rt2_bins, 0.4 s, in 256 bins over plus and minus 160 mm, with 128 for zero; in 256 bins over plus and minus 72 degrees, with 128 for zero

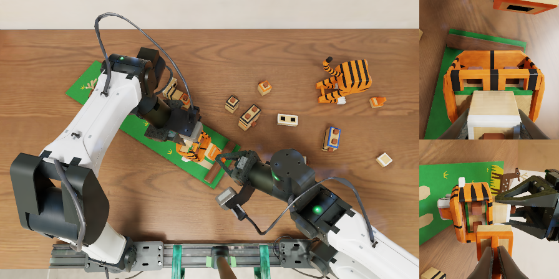R 219 3 196, 47 78 -41, 15 38 91, 5. L 286 93 163, -22 -49 -85, -92 39 1, 31. Camera 65 33 784, 33 -1 -95, -1 -100 0

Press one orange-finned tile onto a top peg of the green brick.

0 128 128 128 128 128 128 255 128 128 128 128 128 128 255
